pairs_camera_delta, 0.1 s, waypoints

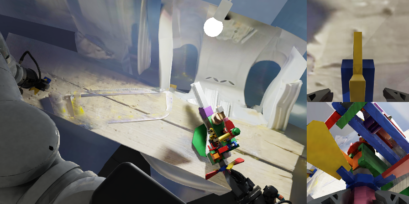R 244 234 844, -57 -70 43, 65 -6 76, 22. L -440 -76 1035, 12 10 99, -90 -42 15, 42. Camera 972, 0 -33 -94

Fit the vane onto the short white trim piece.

R: position x=+0 y=+0 z=+0 rotation rx=+0.0 ry=+0.2 rz=+0.7 grip=-22 | L: position x=+1 y=+1 z=+6 rotation rx=+0.3 ry=-0.2 rz=+0.6 grip=+1
